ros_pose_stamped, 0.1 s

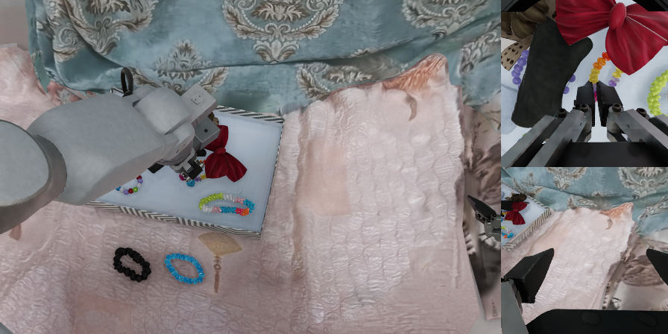R 413 -326 260, 77 22 -59, 28 -96 1, 98. L 595 110 27, 18 -8 -98, -78 -62 -9, 7. Camera 120 58 1055, 41 -5 -91, -13 -99 0
right_pose: {position: {x: 0.4126, y: -0.3263, z: 0.2599}, orientation: {x: -0.883, y: -0.128, z: -0.448, w: 0.061}}
right_gripper: {position: 0.0984}
left_pose: {position: {x: 0.5949, y: 0.1104, z: 0.0270}, orientation: {x: -0.893, y: 0.439, z: -0.101, w: 0.003}}
left_gripper: {position: 0.0072}

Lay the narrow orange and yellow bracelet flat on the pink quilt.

left_pose: {position: {x: 0.5792, y: 0.1375, z: 0.0270}, orientation: {x: -0.894, y: 0.438, z: -0.098, w: 0.006}}
left_gripper: {position: 0.0000}
